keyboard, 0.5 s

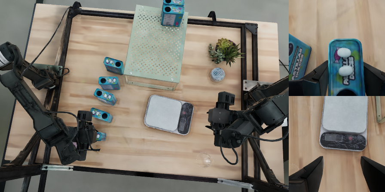R 248 819 84, -47 88 8, 15 -1 99, 46. L -196 929 27, 51 86 -2, -11 4 -99, 35. Camera 1010, 1 98 21, 100 -1 0

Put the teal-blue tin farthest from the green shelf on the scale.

R> a1 s6 i1 e1 l5 x1 L> r6 w1 x11
